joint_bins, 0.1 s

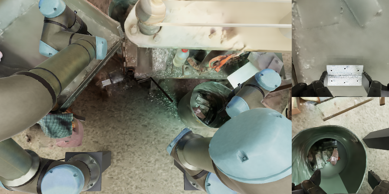R joints 44 -87 144 -140 -93 -96, 288 -389 462, -15 7 -99, -76 63 16, 87. L joints 80 -64 110 -147 -97 30, 614 254 502, 16 -14 -98, 65 76 -1, 66. Camera 158 4 1351, 19 -2 -98, 0 -100 2

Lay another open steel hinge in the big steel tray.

128 128 128 128 128 128 255 128 129 128 127 128 128 163
